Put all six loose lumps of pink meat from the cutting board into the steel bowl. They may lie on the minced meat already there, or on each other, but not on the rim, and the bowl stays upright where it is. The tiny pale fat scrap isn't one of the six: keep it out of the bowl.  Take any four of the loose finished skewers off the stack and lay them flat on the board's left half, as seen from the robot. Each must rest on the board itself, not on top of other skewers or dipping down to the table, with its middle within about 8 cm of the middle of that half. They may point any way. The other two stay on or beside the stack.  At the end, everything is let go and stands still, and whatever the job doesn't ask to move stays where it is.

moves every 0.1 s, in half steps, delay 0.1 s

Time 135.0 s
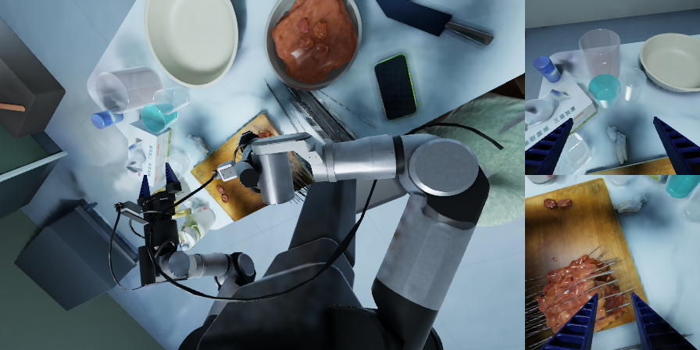C624 R427663176445578470455503589044e527602205 L361636162455556570585502553103e423635074

R464500442498490503500e462530482
R465500444498490503500
R461500443499490504500
R463502444498492503500
R463506444498492503500
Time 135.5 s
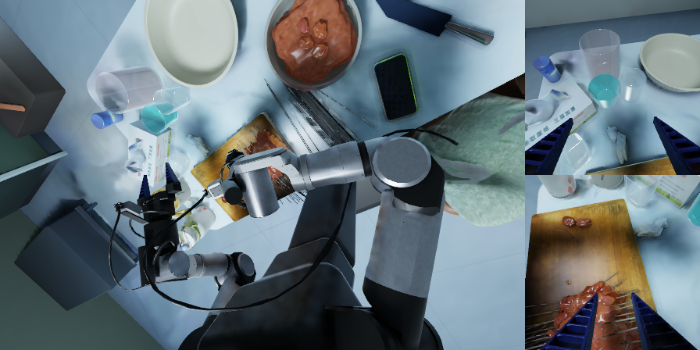C624 R417663161445576464447502585044e516609201 L361636162455556570585502553103e423635074

R463512444498490503500
R464512445498490503500
R463516447498492503500
R463520444498492503500
R466522446499492504500
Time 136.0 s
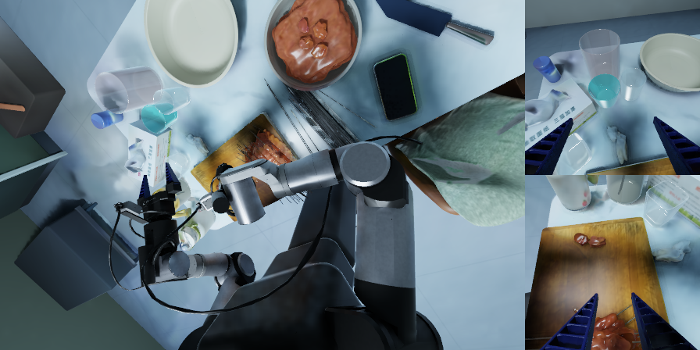C624 R408666148446574459441502581044e506612196 L361636162455556570585502553103e423635074

R467526449499492504500
R467532449498492503500
R469530456499494502500
R481520475
R484516480499496502500
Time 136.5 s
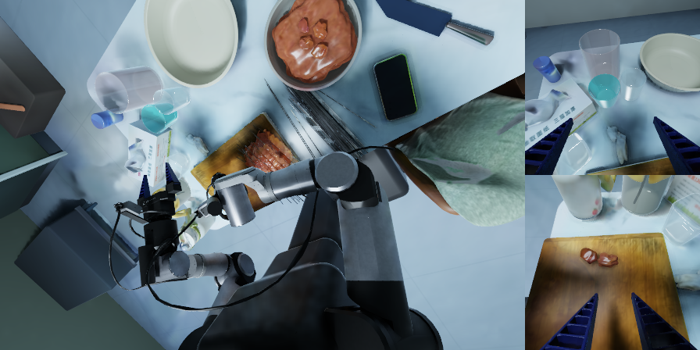C624 R400673134447571454435501576044e496616187 L361636162455556570585502553103e423635074

R484518480
R486518478499498502500
R488514482
R491512484500498500500
R492510487e484490502
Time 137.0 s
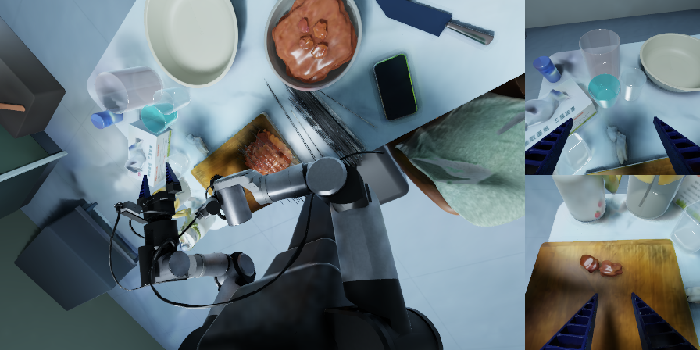C624 R396677129447571453434500575044e492617184 L361636162455556570585502553103e423635074

R492508490499498502500e485488504
R494508494
R494510494
R492508490500498500500
R494504494
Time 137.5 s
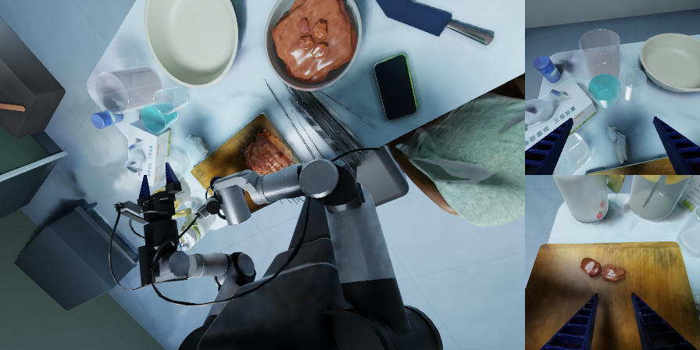C624 R395679127448570452433500574044e490616183 L361636162455556570585502553103e423635074

R497502498
Re496492507
Re496492507
hold
hold
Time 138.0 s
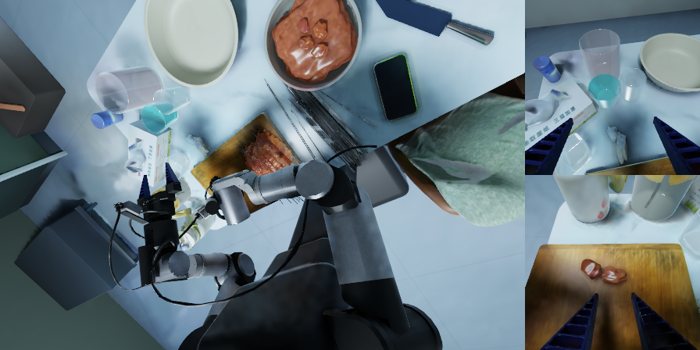C624 R394679126448570452432500573044e488615183 L361636162455556570585502553103e423635074

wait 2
R488514489500496500505
R477528480500492500505
R476534479500494500500
R478532483500496500500
R483526486
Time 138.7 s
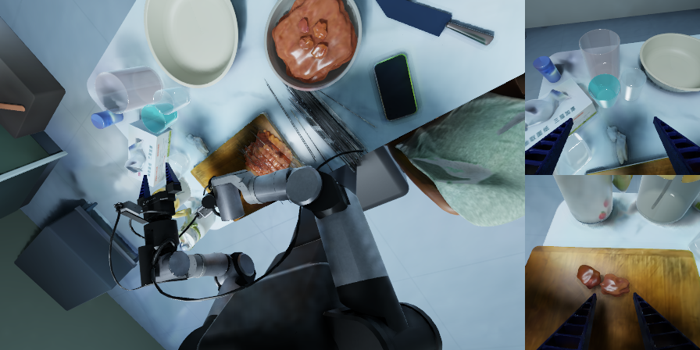C624 R390685122450570449429500570049e484615179 L361636162455556570585502553103e423635074

R487520491e478488490
R493510496502500501460e486488500
R497504501502500501460
R500500500500500500463
R500500500500500500463
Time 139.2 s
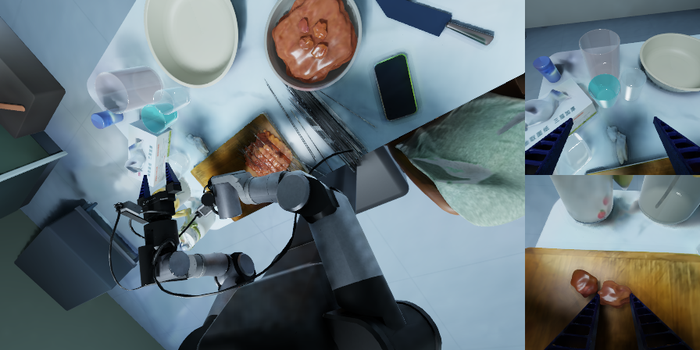C624 R388688121450570449428500570039e480614176 L361636162455556570585502553103e423635074

R500500500500500500463
R506454509
R513406520
R504426512
R498474499
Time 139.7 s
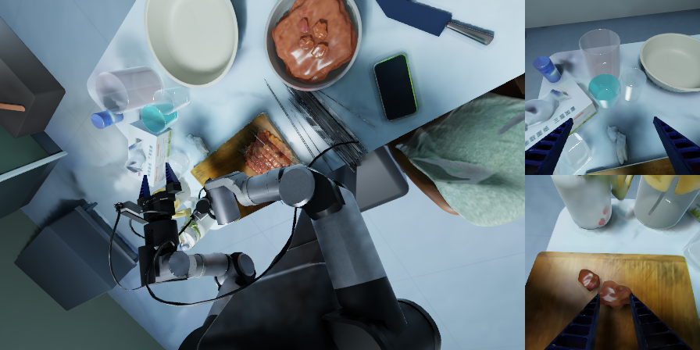C624 R389678123450570449429500570039e482611182 L361636162455556570585502553103e423635074

hold
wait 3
R511494527501504498490
R521486555502510497490
R522484560502510497490
R522482553501508496490
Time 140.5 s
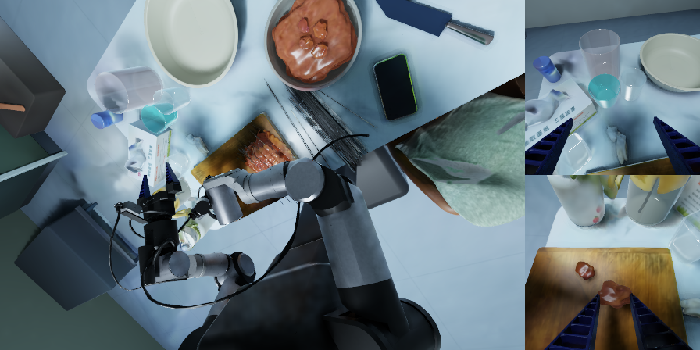C624 R392675130449572452432500573039e485609188 L361636162455556570585502553103e423635074

R525482560501510496490
R522482558501510498490
R523484556501510498490
R525484560502512497490
R523484559501510496490
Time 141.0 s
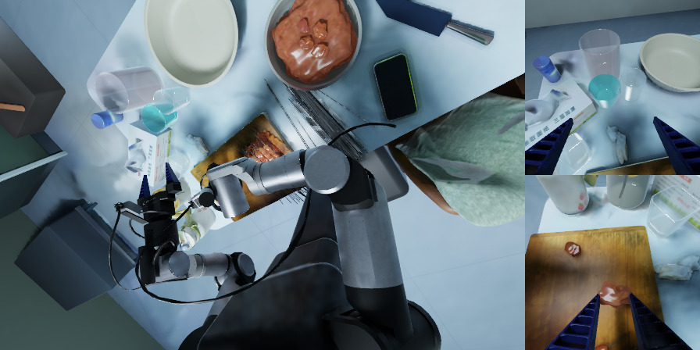C624 R398671144448574457437501578039e493607195 L361636162455556570585502553103e423635074

R523484556499510497490
R526484563502512497490
R526488558502510497490
R526488555502510497490
R530488560502510497490
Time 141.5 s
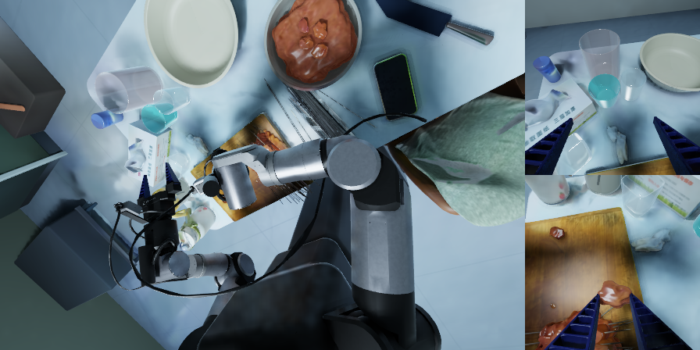C624 R405668161447576464446502584039e502602203 L361636162455556570585502553103e423635074

R526488555499510497490
R527492556502510497490
R531492561502510497490
R529492558501510496490
R529494558502512497490
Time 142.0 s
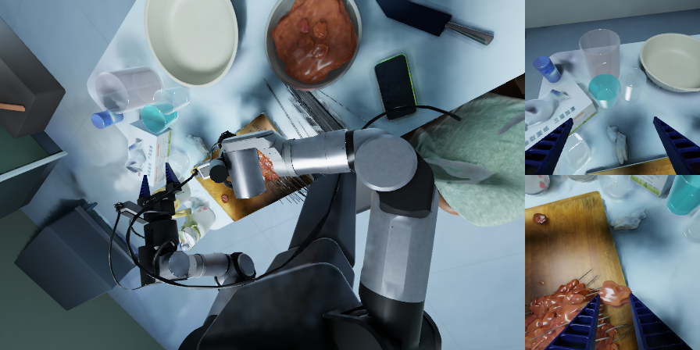C624 R413666176446579470455503589039e511598207 L361636162455556570585502553103e423635074

R532494560502512497490e537494505
R530496556502512497490e534496503
R530496556502512497490
R533496558501512496490
R533498555501510496490
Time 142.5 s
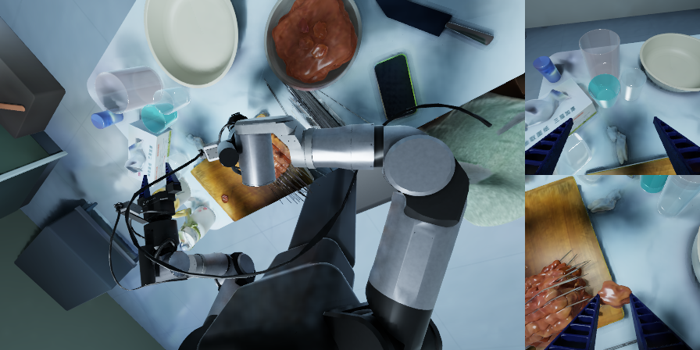C624 R421664191446581477465503593039e520595209 L361636162455556570585502553103e423635074

R533500558502510497490
R537502560502512497490
R533500558502512497490
R532500557502512497490
R534500561502512497490
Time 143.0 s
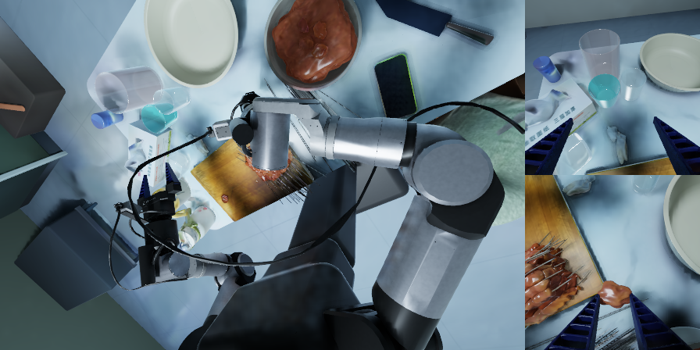C624 R430665206448584484474503596039e527591211 L361636162455556570585502553103e423635074

R535502556502512497490
R533500558502512497490
R535500559502512497490
R533500558502512497490e517500497
R535504556501512496490e515502496
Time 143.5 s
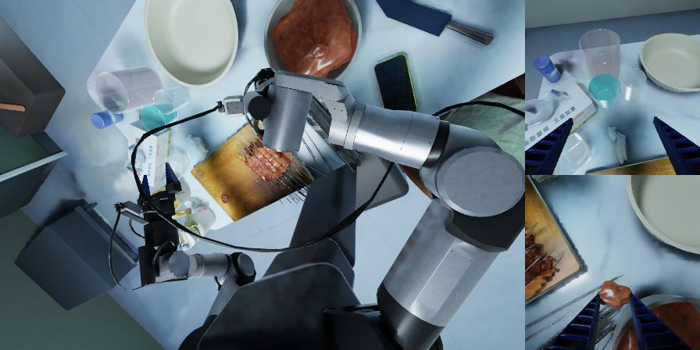C624 R439665220449586491484501599039e533588211 L361636162455556570585502553103e423635074

R537504560501512496490
R536504558503512495490
R533516555502510497490
R532526553502510497490
R531528551502510497490
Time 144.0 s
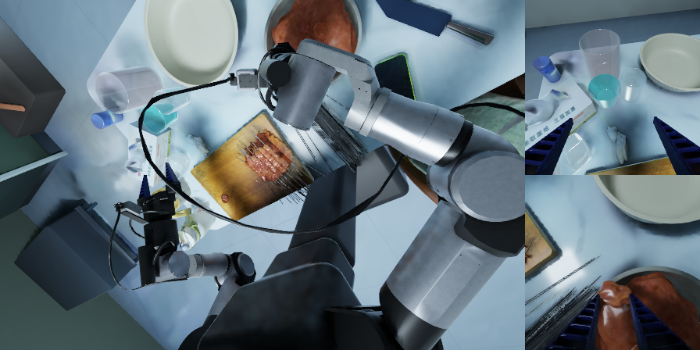C624 R447667234452588496493500600039e535588210 L361636162455556570585502553103e423635074

R516514527
R511518519
R509524518
R512526518
R507520514
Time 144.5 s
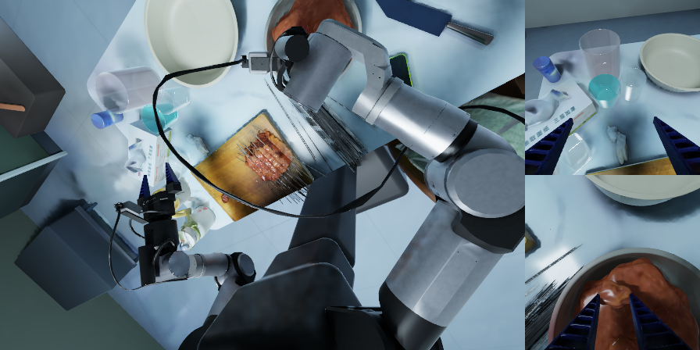C624 R452673241453588498496500600039e535590210 L361636162455556570585502553103e423635074

R507516512
R505514511
R504512508
R504510508
R504508508
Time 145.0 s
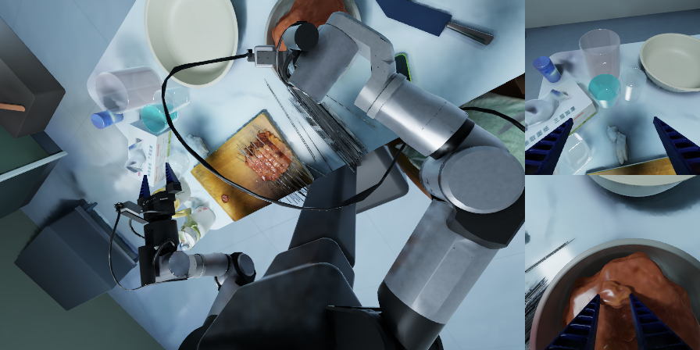C624 R453677244453588498496500600039e534592209 L361636162455556570585502553103e423635074

R501504506
R499498504499500502514
R499494502499500502513
R499496502500502500511
hold
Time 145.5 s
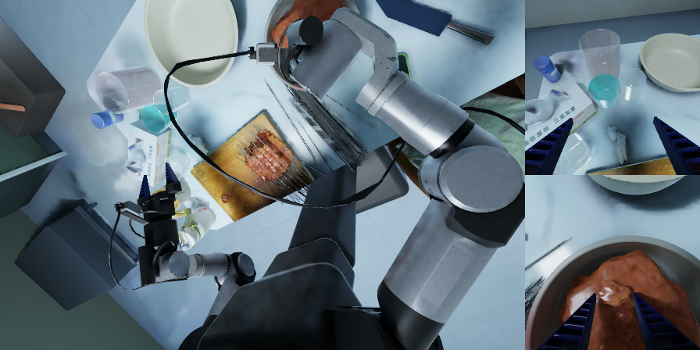C624 R454678245453588498496500600050e534592209 L361636162455556570585502553103e423635074

hold
hold
R489468473501494503500
R478436447499490504500
R471444435498488506500
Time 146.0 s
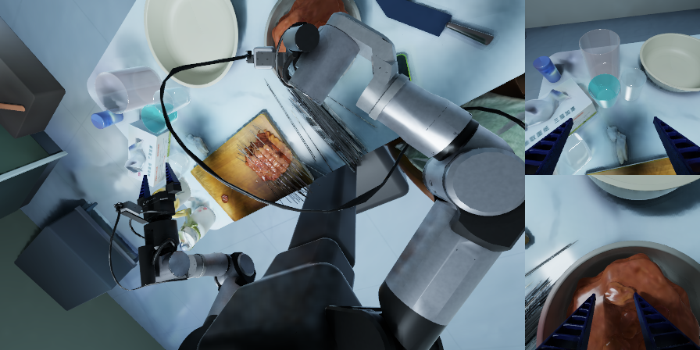C624 R453675243452588498496500600051e535591209 L361636162455556570585502553103e423635074

R472460438499488504500
R477472444498490503500
R475482440498492503500
R473490436499492504500
R473494436499490504500
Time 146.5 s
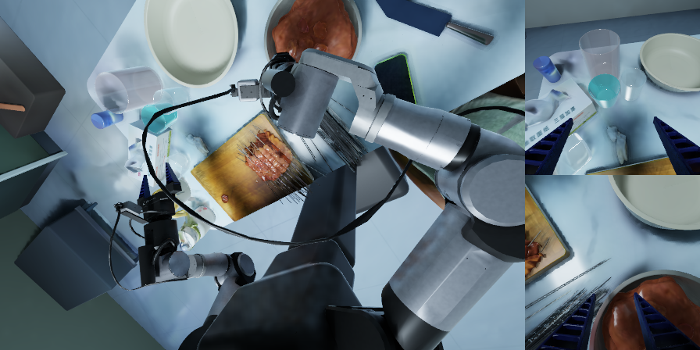C624 R446665226449586492487501599051e538587210 L361636162455556570585502553103e423635074

R474498435497490505500
R470500432497490505500
R473500436499492504500
R473498436499492504500
R471498431497490505500e487528491
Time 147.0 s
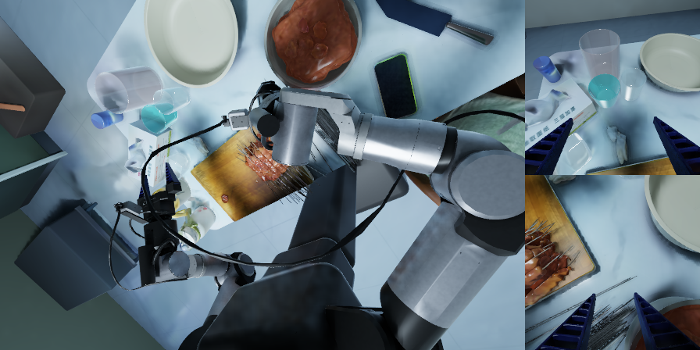C624 R439664212447584488480502598051e536590210 L361636162455556570585502553103e423635074

R472498434497490505500e487530491
R474498437498492503500
R474498435499492504500
R474498435499492504500
R474498435498490503500
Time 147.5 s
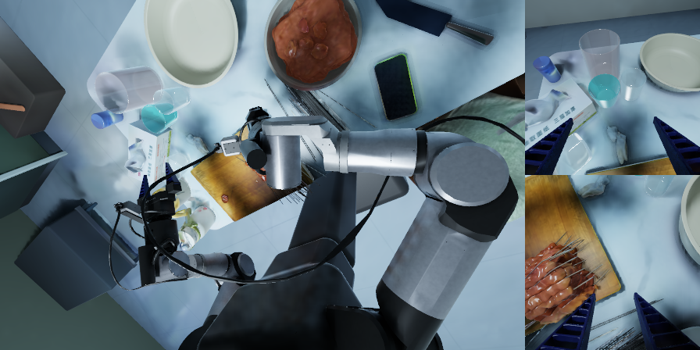C624 R432664194445581482472502596051e532596208 L361636162455556570585502553103e423635074

R472498434498490503500
R473498436498492503500
R474498435498490503500
R474496435498490506500
R474496437498492506500
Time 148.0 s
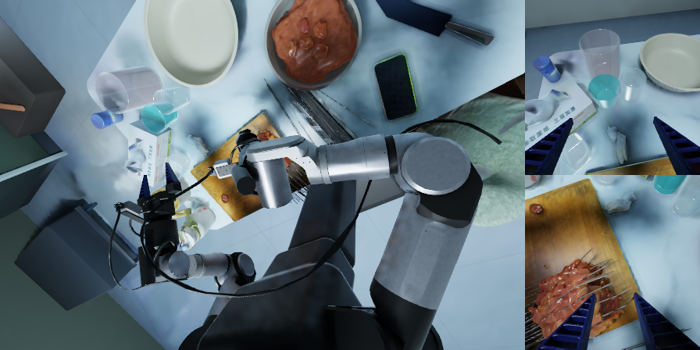C624 R425664179444580477465502593051e525601206 L361636162455556570585502553103e423635074

R475498436498492503500
R472498434498490503500
R474498437498492503500
R474500437498492503500e466530475
R474500435499490504500e464530474
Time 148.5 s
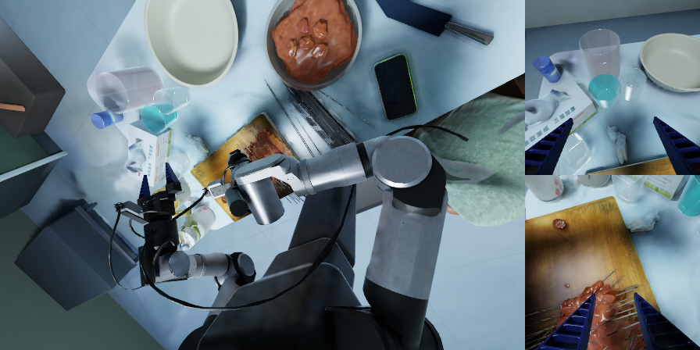C624 R418663161443577471457502590051e516607202 L361636162455556570585502553103e423635074

R476502439498492503500
R476508439498492503500
R472512438499492504500
R475512440498492503500
R475516440498492503500
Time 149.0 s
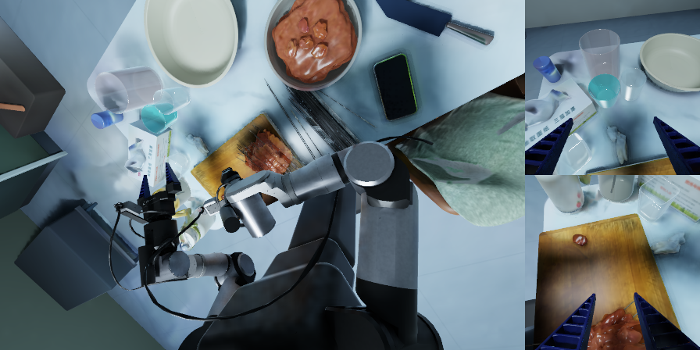C624 R411664145442574466450501586051e507613195 L361636162455556570585502553103e423635074

R472522441498492503500
R477522441499494502500
R478528447501494503500
R477532444498494503500
R481532449499494502500
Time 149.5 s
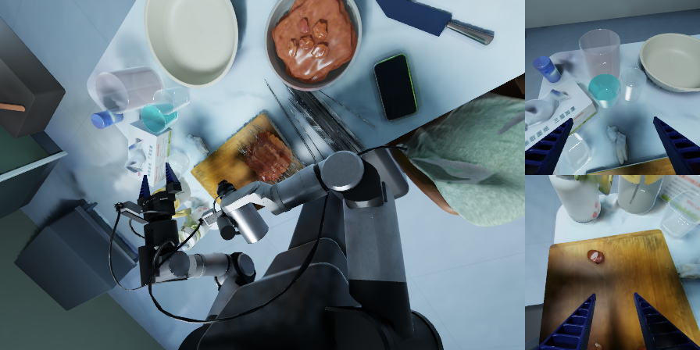C624 R404670130442572461444500583051e499618187 L361636162455556570585502553103e423635074

R489520469
R491518477
R488520478499498502500
R492520476
R493518481
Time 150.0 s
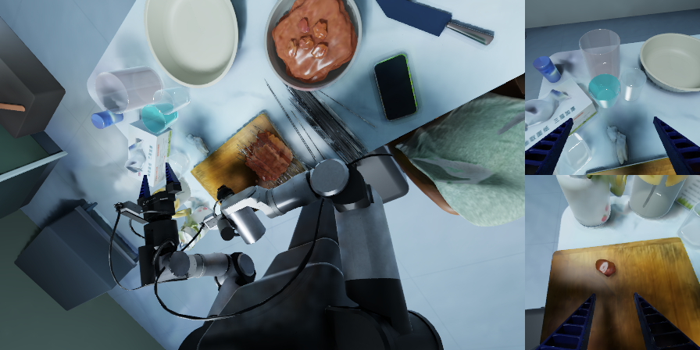C624 R401675122443571459442500581051e495620182 L361636162455556570585502553103e423635074

R494512484499498502500e487494498
R496510488e487490506
R496510492
R496508492
R495506489500498500500
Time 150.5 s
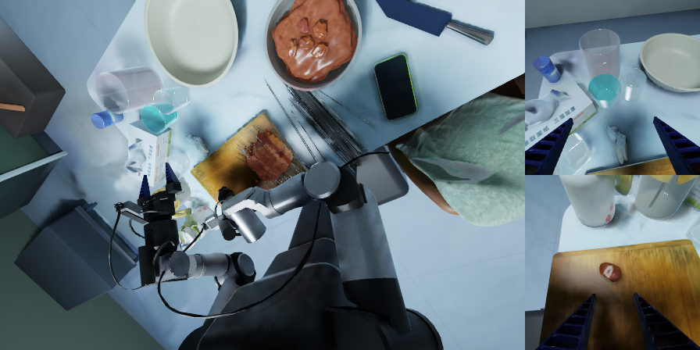C624 R400678118443571458441500581051e493620181 L361636162455556570585502553103e423635074

R495508489
R496504492
hold
Re494492508
Re494492508
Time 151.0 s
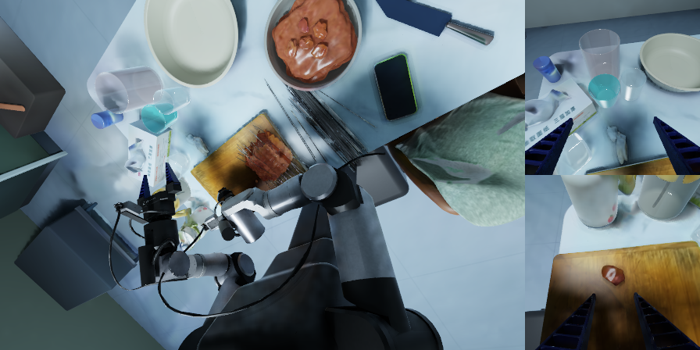C624 R399679116443571458440500580051e491620179 L361636162455556570585502553103e423635074

hold
hold
hold
R489516491
R477530480
R475534476
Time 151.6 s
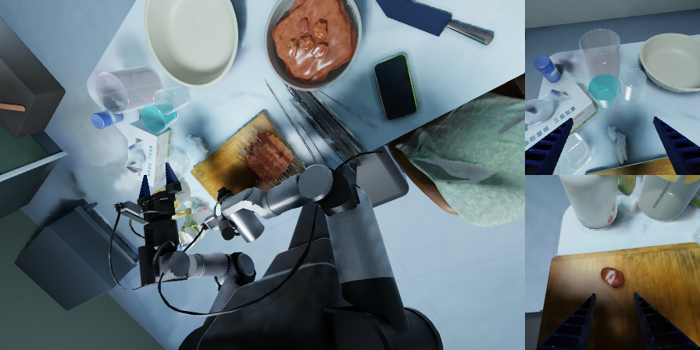C624 R397681115443570458440500580051e490619178 L361636162455556570585502553103e423635074

R476532482
R483526486
R486520488e477488492
R492510494500500500460e483488501
R496502499500498500460
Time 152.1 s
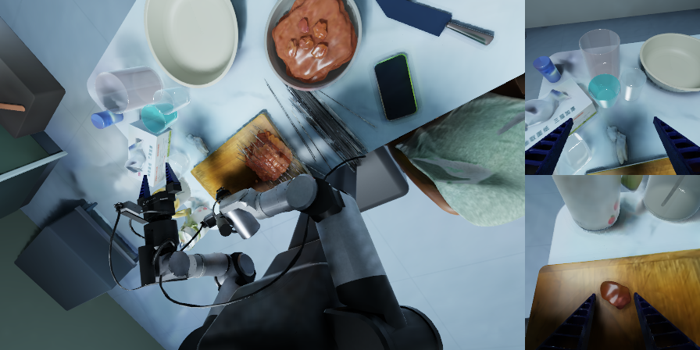C624 R392688111443570458440500580044e484619173 L361636162455556570585502553103e423635074

R498500499500498500464
R500500500502500501467
R500500500500500500467
R502500497498500499467
R504452512
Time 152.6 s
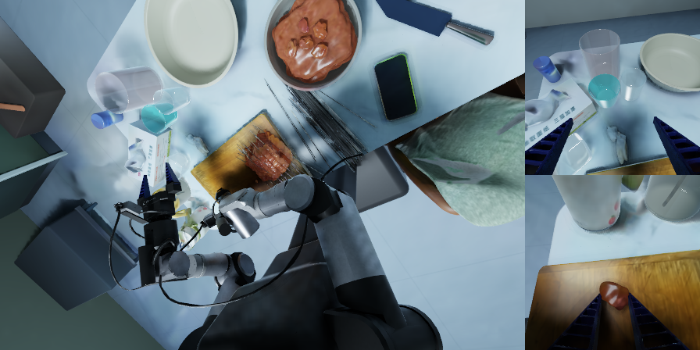C624 R392688111443570457440501580035e484618174 L361636162455556570585502553103e423635074

R512406522
R502426511
R498474499
hold
hold
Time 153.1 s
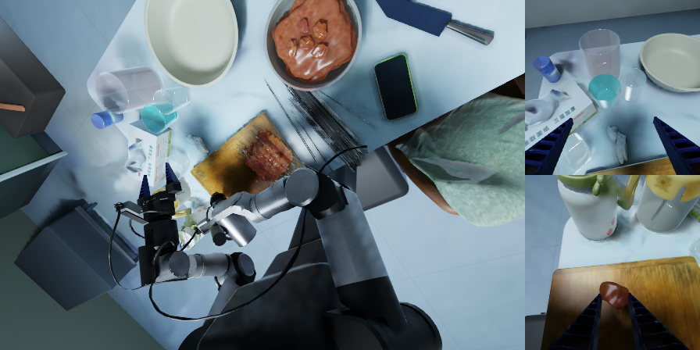C624 R393676113443570457440500580035e485615180 L361636162455556570585502553103e423635074

hold
R507494529501504498490
R516488559502508497490
R516484566501508498490
R515482560499508497490
R517484564501508496490
R516484563502508497490
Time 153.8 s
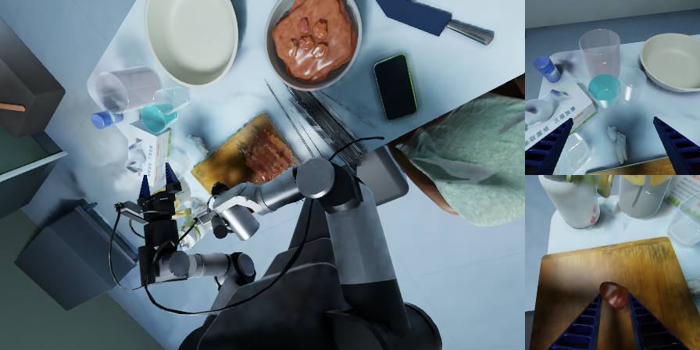C624 R398674128443573461445501584035e490613187 L361636162455556570585502553103e423635074

R516484563502508497490
R517482564501508498490
R515482565501508498490
R519484563501508496490
R519484565502508497490
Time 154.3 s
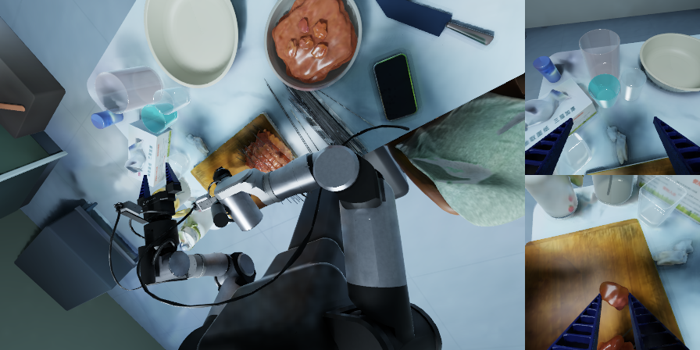C624 R402670145443575467452502588035e498608196 L361636162455556570585502553103e423635074

R517486564502508497490
R521488562502508497490
R522488565502508497490
R524488561502508497490
R526490563502508497490
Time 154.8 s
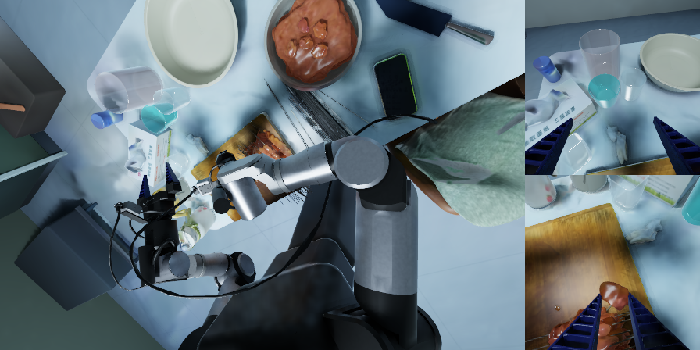C624 R408667161443578472459502591035e505603203 L361636162455556570585502553103e423635074

R528490562501508498490
R530492560501508498490
R532494557501508496490
R532494560501510496490
R532494560502510497490
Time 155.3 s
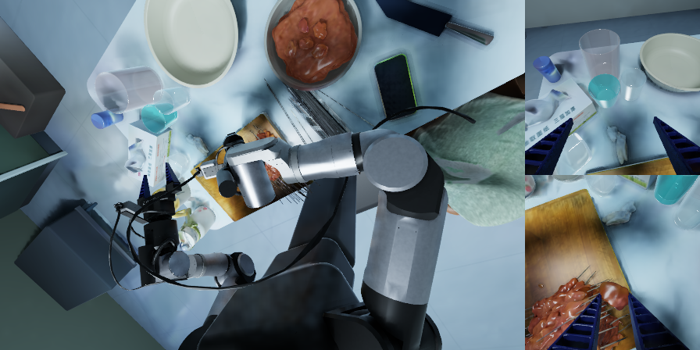C624 R415665176444580477465503594035e514598207 L361636162455556570585502553103e423635074

R535496556502508497490
R537498556501508496490
R537498556501508496490e539494502
R539500557502510497490e540494500
R542502556502510497490
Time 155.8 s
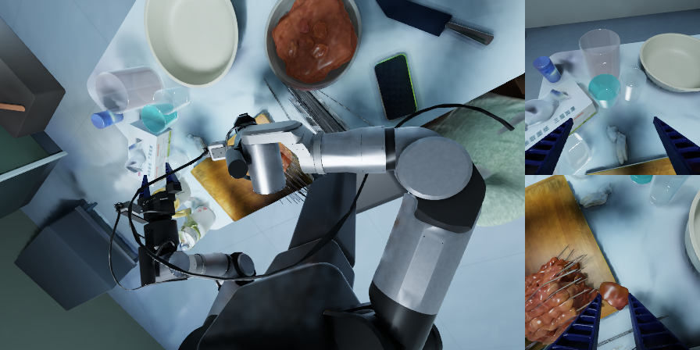C624 R425664193446582483474502596035e524593210 L361636162455556570585502553103e423635074

R540500553502508497490
R541500554499508497490
R545502556499510497490
R542504556502510497490
R541502554502510497490
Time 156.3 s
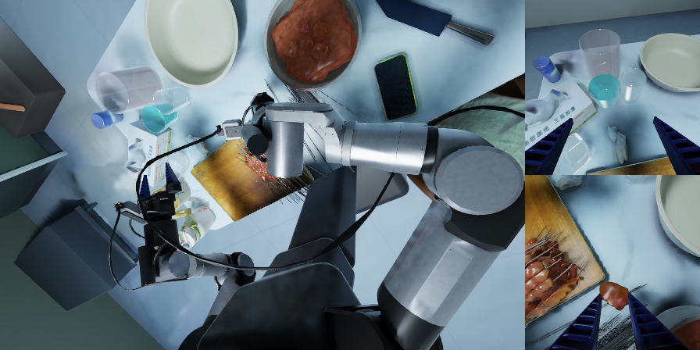C624 R436664207447584488481502598035e534589210 L361636162455556570585502553103e423635074

R545502556501510496490
R543502555501508496490
R542502556502510497490
R543504558502510497490
R543506555502510497490e522498493
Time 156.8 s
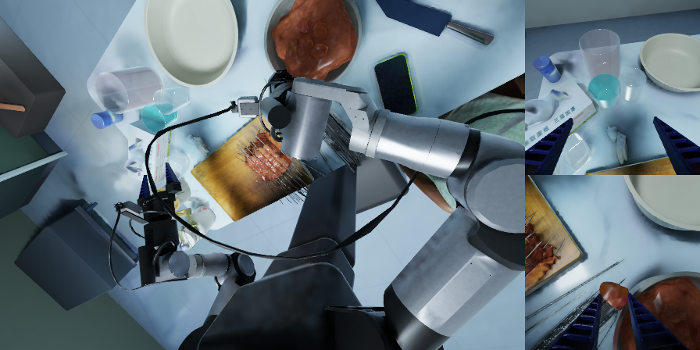C624 R447665220450586493489501599035e540585210 L361636162455556570585502553103e423635074

R541516554502510497490e517506492
R542526552501508496490
R540526548501508496490
R523514530501506498490
R516520520
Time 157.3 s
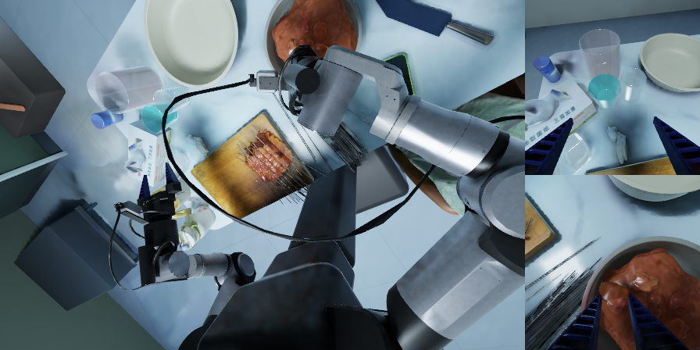C624 R457669232452588498496500600035e544585209 L361636162455556570585502553103e423635074

R514526519
R515528517
R511524512
R509520511
R509516508
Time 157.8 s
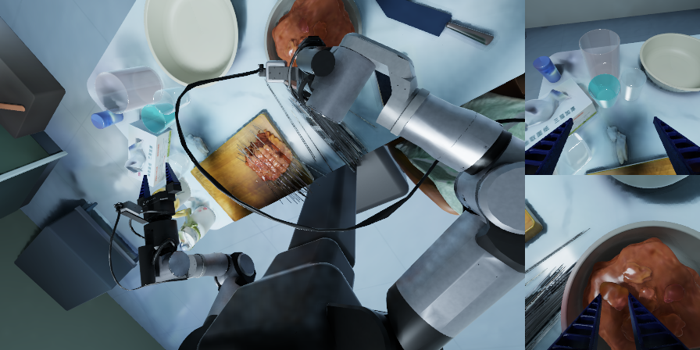C624 R460675237452588498496500600035e544587208 L361636162455556570585502553103e423635074

R506514506
R504512505
R506512506
R505510503
R502502501500500500514
